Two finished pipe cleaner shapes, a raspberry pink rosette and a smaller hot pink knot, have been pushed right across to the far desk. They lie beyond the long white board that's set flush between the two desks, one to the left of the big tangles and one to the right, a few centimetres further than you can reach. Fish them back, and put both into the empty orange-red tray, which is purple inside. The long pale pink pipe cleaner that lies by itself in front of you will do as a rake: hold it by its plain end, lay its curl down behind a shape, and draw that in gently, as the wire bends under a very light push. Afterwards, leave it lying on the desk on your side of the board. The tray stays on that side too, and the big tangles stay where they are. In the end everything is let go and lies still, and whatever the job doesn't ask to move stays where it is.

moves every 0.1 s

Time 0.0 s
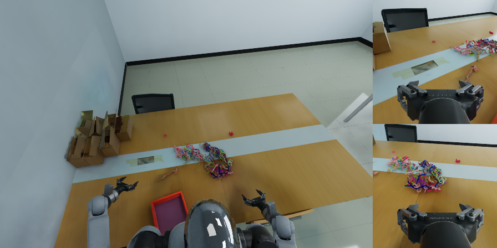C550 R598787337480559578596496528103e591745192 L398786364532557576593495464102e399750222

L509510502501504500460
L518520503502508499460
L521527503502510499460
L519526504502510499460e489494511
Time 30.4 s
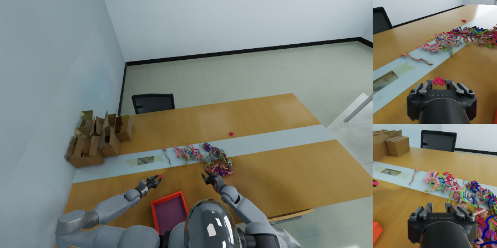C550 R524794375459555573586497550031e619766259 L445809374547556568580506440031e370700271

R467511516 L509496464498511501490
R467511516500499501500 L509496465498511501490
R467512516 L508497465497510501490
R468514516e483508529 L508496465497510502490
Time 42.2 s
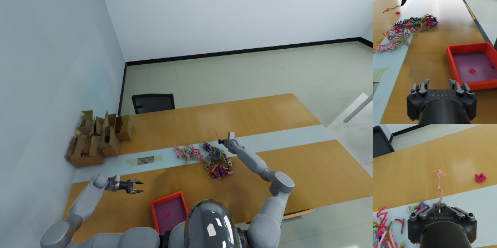C550 R567798448482574564598521502005e622726321 L419792349572568514520499402051e369696259

R537509511497505501497e501489504
R537508511497504501497e500487506
R538507511498503499497
R539507511498504500497
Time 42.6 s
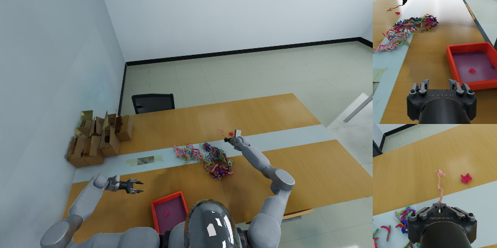C550 R581800453484576563597523497005e622722323 L419792349572568514520499402051e369696259

R535507510498504500497
R535507510498503500497
R521504507
R521504506498502500497e495489508
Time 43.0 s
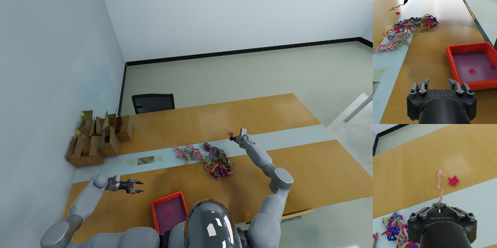C550 R592802456486578561597524492005e620721324 L419792349572568514520499402051e369696259

R518504506e494488510
R524503507499502499497
R516502504
R509502503
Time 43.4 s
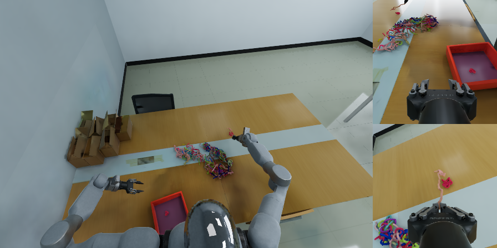C550 R599803458487578561597524490005e619718327 L419792349572568514520499402051e369696259

R508502504499501500497
R511503504e494492508
R509501503e495491507
R509501502
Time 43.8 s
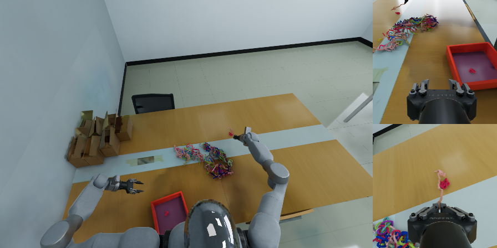C550 R602804459487579560596524489005e617717329 L419792349572568514520499402051e369696259

R507501502
R505502503499500500497
R506501503
R506500503
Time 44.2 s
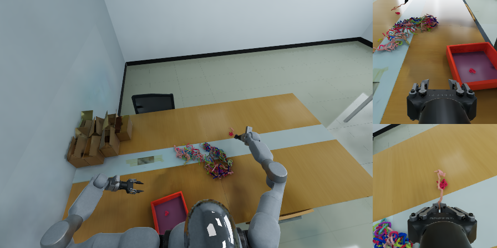C550 R604804460487579560596525489005e615716330 L419792349572568514520499402051e369696259

R504501501
Re499494502
Re499494502
hold
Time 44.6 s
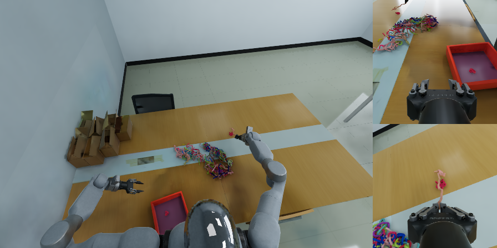C550 R605805460487579559596524488005e615715331 L419792349572568514520499402051e369696259

hold
R498499501
hold
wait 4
R500509503501503498497
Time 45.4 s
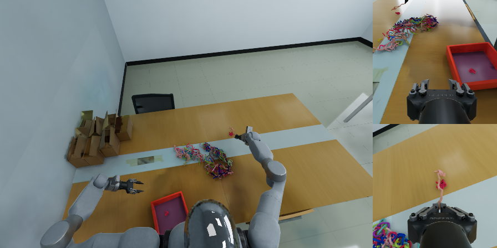C550 R605804461488579560596523488005e614716331 L419792349572568514520499402051e369696259

R501517506502504496497
R498523503501503496497
R501522502501503496497
R502518500
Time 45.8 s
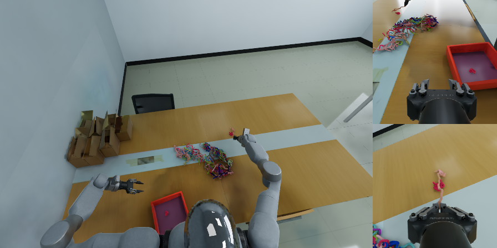C550 R605811463495578562597519484005e611719332 L419792349572568514520499402051e369696259

R500517497
R500513495
R499512492
R496508488
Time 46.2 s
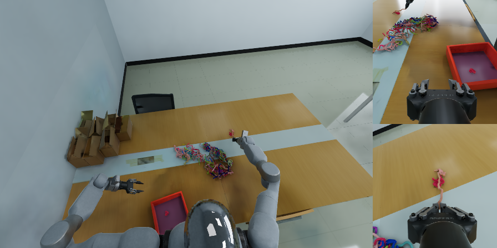C550 R604816461496578563597518484005e611721331 L419792349572568514520499402051e369696259

R496505485
R494502485
R492502485e514493491
R492503485e513493492
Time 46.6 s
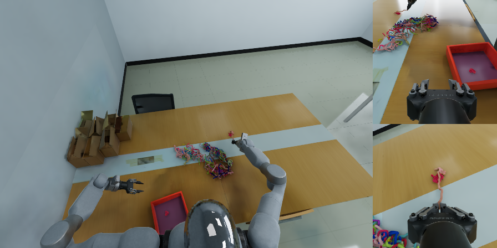C550 R601817456495578563597519484005e617720328 L419792349572568514520499402051e369696259

R494503485
R494502485
R493502485
R493502485
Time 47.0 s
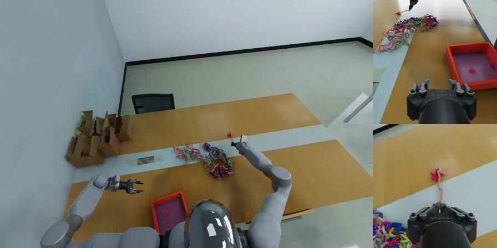C550 R599817450496578563597518484005e621718325 L419792349572568514520499402051e369696259

R493503485
R493503485
R493502485
R493502485
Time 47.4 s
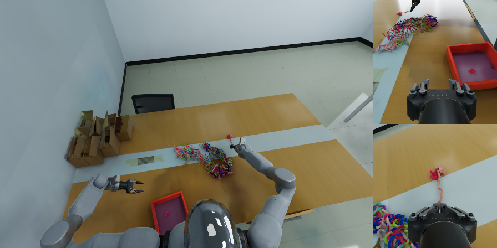C550 R597818446496578562597518484005e625718322 L419792349572568514520499402051e369696259

R493502485
R493502485
R493502485
R494502485
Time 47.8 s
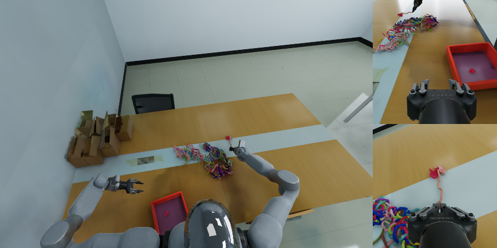C550 R594818440496578563597518484005e628718318 L419792349572568514520499402051e369696259

R494503485
R494503485e507506489
R493503485e507506489
R493502485
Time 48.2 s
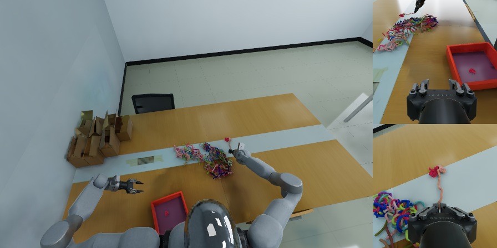C550 R591819434495578562597519484005e631719315 L419792349572568514520499402051e369696259

R493501486
R494501485
R494502485
R500496495
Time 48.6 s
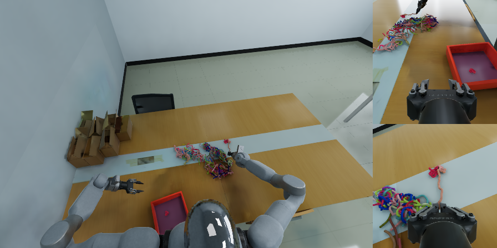C550 R588819429495578562597519484005e633718313 L419792349572568514520499402051e369696259

R505490505
R507476508
R505466506
R502476503e506498493
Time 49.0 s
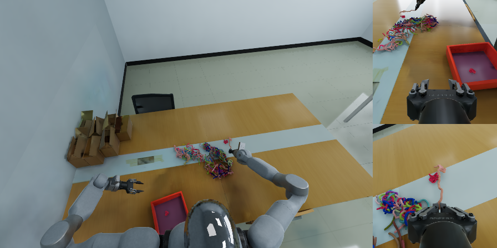C550 R590810431495578562597518484005e634716312 L419792349572568514520499402051e369696259

R500490501e503504495
R501501498
R502501498
R503500499
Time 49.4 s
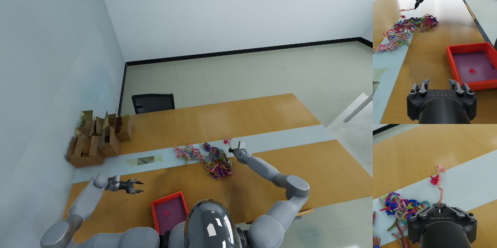C550 R589809431495578562597519484005e634716311 L419792349572568514520499402051e369696259

R503500499
hold
hold
hold
R505500486500502499497
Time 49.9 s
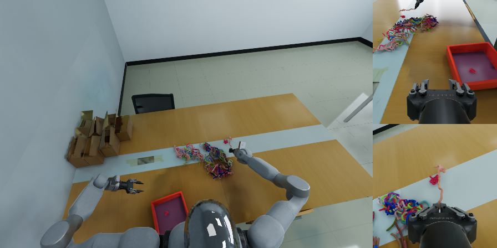C550 R590809431495578562597519484005e635716311 L419792349572568514520499402051e369696259

R510500473501503498497
R510500466501504498497
R509499465501504498497
R507497465501504497497
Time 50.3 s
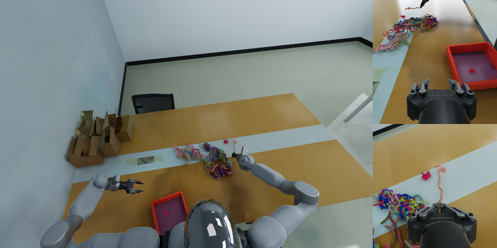C550 R596808419503577564596515477005e641715301 L419792349572568514520499402051e369696259

R509497464501504497497
R508496464501504497497e512500473
R510496464501505497497e511500473
R508497466502505498497
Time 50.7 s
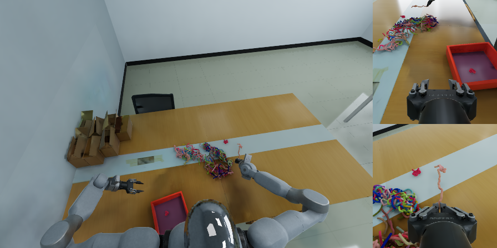C550 R601806405512575566595511470005e646714292 L419792349572568514520499402051e369696259

R508498466502505497497
R509505465501505496497
R507511466501505497497
R507520469501505497497
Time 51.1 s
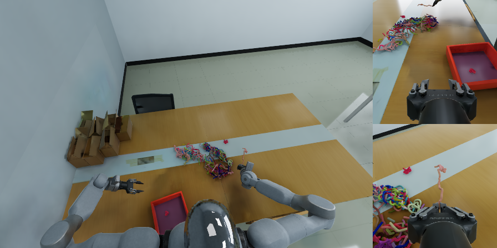C550 R606808393521571567593508463005e648713286 L419792349572568514520499402051e369696259

R507526472501504497497
R505529477500504498497
R503527483499503498497
R501522489500502499497e496514500
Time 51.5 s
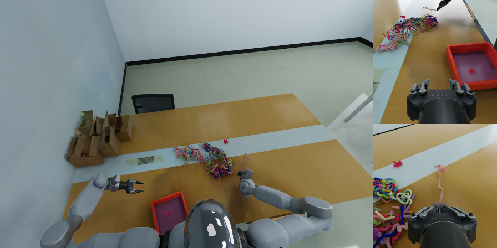C550 R609817386526570567591505459005e648716285 L419792349572568514520499402051e369696259

R501514494e498511498
R502511495500501499497
R501509497
R501512495500501499497
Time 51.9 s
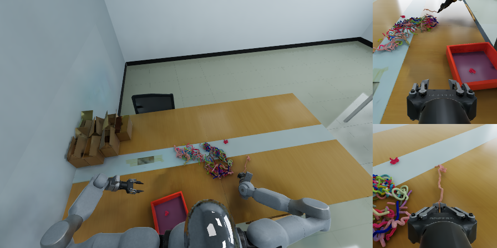C550 R610821384528569567590504457005e647719285 L419792349572568514520499402051e369696259

R501511495
R500509496
R500507497500501500497
R500507497
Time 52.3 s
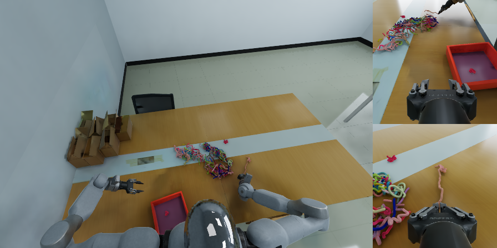C550 R610824382529569566590504456005e647720285 L419792349572568514520499402051e369696259

R500508497
R500507497500501499497
R499505499
R498503499
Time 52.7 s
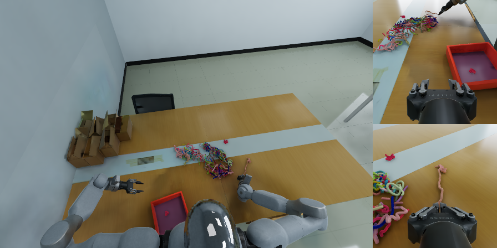C550 R610826381531568566589503455005e646721286 L419792349572568514520499402051e369696259

hold
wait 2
R500501500500500500522
R500501500500500500522
R499498500500500500518
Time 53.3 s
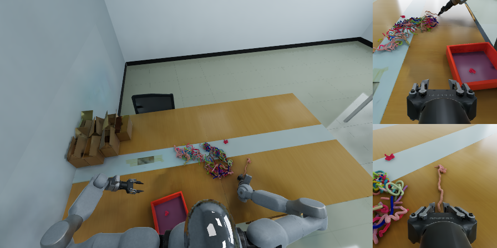C550 R610826381531568566589503455022e646721285 L419792349572568514520499402051e369696259

R499495500500500500506
R499484501
R501474501
R498471513501499500540
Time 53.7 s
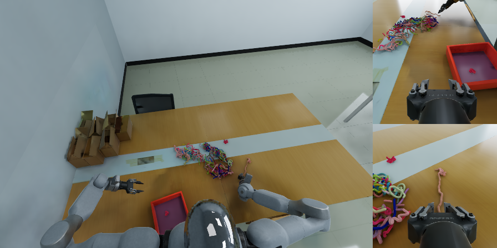C550 R610821381531569566589503455025e647719284 L419792349572568514520499402051e369696259

R494474524501498500540
R493475530502498500539
R492476531503498500521
R493479532502498499510
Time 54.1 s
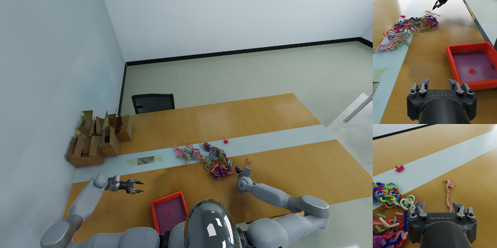C550 R607812392529568568591503459073e647718288 L419792349572568514520499402051e369696259

R493481533502498499500
R492482535502498499500e494509511
R493485534502497499500e493511511
R492487534502497500500
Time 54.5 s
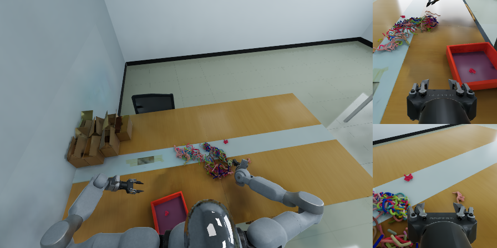C550 R603806404527566570593502463074e644721293 L419792349572568514520499402051e369696259

R493490534502498500500
R492488536502498499500
R492490536502497499500
R492490537503497499500
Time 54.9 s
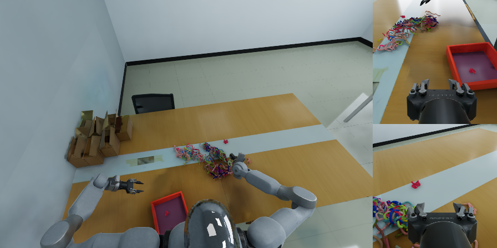C550 R599803417525564573594502466074e639723300 L419792349572568514520499402051e369696259

R493491536503497499500
R492493536502497499500e486511517
R493494537502497499500e485512517
R493499536502498499500
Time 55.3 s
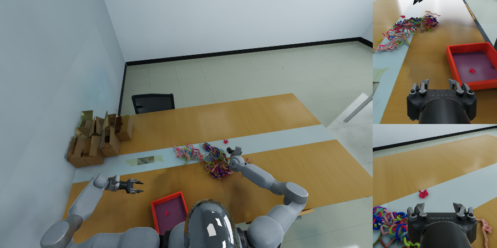C550 R595801431522561576596501471074e634727307 L419792349572568514520499402051e369696259

R494502534502498499500
R493505535502497499500
R494508534501497499500
R495515531501497499500
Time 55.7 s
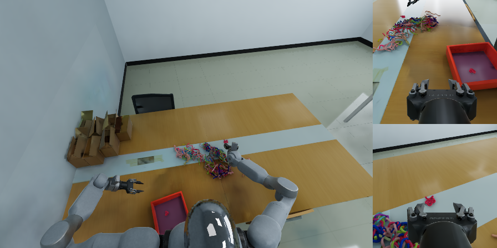C550 R591804444519559578597501476074e626730314 L419792349572568514520499402051e369696259

R495517530502498498500e477515516
R497524525501498498500e476518513
R495528521
R500527517501499500500
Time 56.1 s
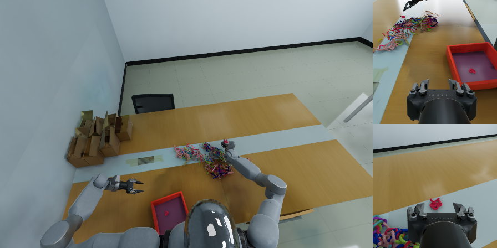C550 R589812453518558580598499479074e618735319 L419792349572568514520499402051e369696259

R499522515
R501521510500499499500
R500511507
R501509505
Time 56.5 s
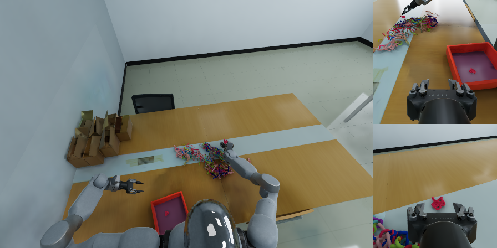C550 R588819458517557581598499481074e611738323 L419792349572568514520499402051e369696259

R500509506
R498510506
R499508505500499499500
R500506504
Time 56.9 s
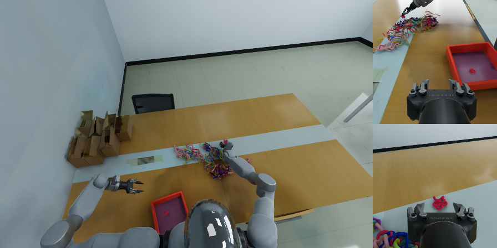C550 R587822460516557581598498481074e607740324 L419792349572568514520499402051e369696259

R500506503
R500505504
R499506504
R500505503
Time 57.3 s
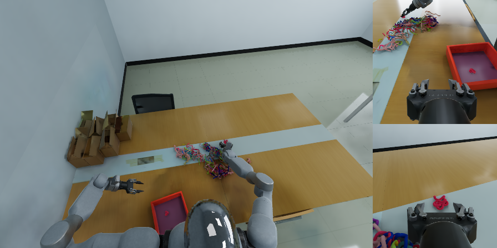C550 R587824462516557581598498481074e605740325 L419792349572568514520499402051e369696259

R500503501
hold
hold
hold
R500501502501501500500
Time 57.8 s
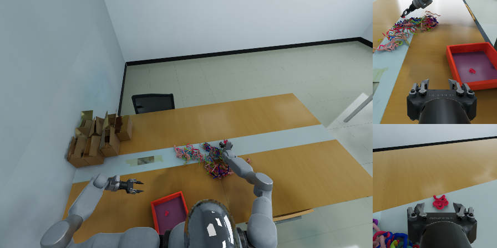C550 R587825462517556581598498481074e604741326 L419792349572568514520499402051e369696259

R502503503
R502505503500502500500
R503503502
R502503502500502500500
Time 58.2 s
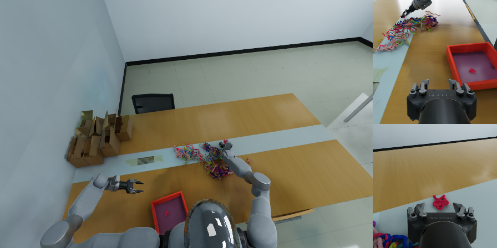C550 R588826463518556581598498480074e601742326 L419792349572568514520499402051e369696259

R503503503500503501500
R504504503500504501500
R503505503
R503506502
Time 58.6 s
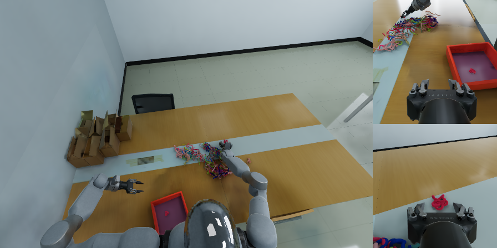C550 R588828464521556580597498476074e598742328 L419792349572568514520499402051e369696259

R502504501
R502504501500501500500
R500504501
R499505500
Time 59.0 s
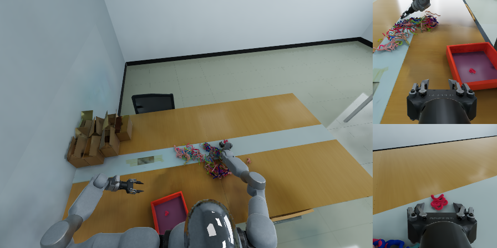C550 R589829465521555580597498475074e596743328 L419792349572568514520499402051e369696259

R500507499
R500509498
R500500500500500500500
R500500500
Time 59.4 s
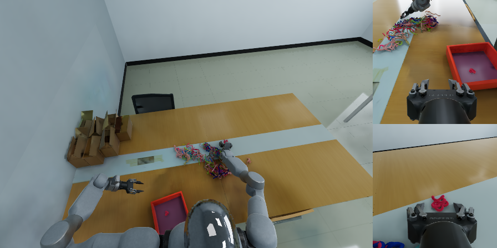C550 R589829466521555581597498475075e594743328 L419792349572568514520499402051e369696259

hold
hold
R500501499500500500460
R500501499500500500460
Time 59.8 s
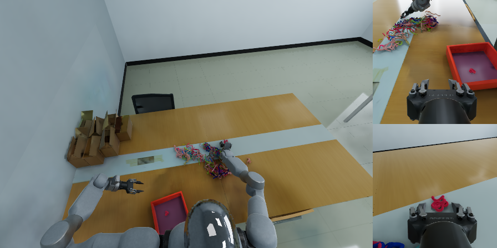C550 R589829466522554581597498475057e594743328 L419792349572568514520499402051e369696259

R500502499500500500460
R499502499499500500460
R498503499499500501460
R498502499500500501460
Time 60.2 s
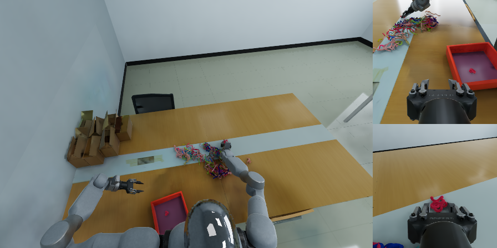C550 R589829466522554581597498475044e595743328 L419792349572568514520499402051e369696259

R498502499500500500460
R498495497
R498488496
R497473491
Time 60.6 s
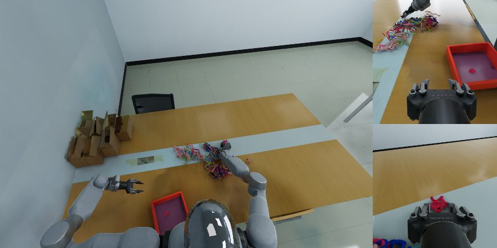C550 R589827464522555580597498475044e598742327 L419792349572568514520499402051e369696259

R496462487
R494470493
R494486500
R499496501
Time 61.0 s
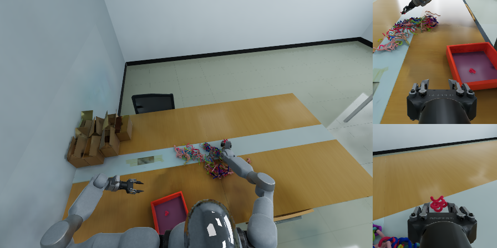C550 R587819461521555581597498476044e606739325 L419792349572568514520499402051e369696259

R502497501
R502497501
R503497501
R502497501
R501498501
